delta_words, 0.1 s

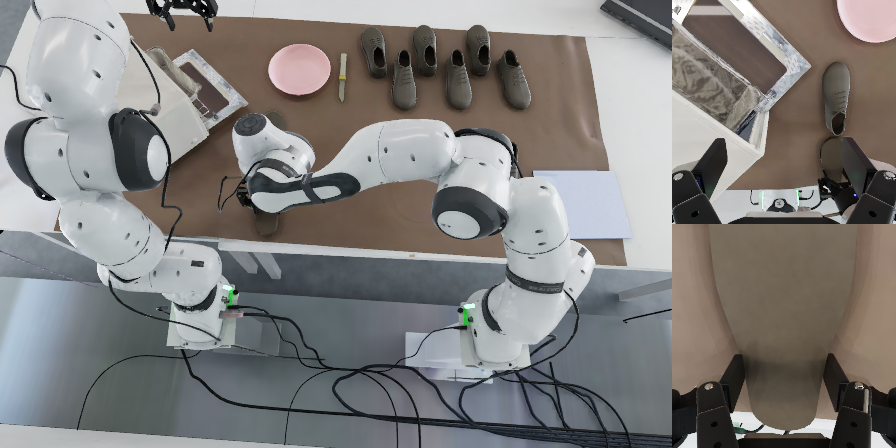R -194 1059 416, -5 98 -17, 100 5 1, 62. L -343 753 758, 3 100 -8, 100 -3 -7, 88. Camera 1085, 0 94 33, 100 0 0

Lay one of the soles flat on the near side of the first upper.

R right 1 down 6 tipaway 2 close 40
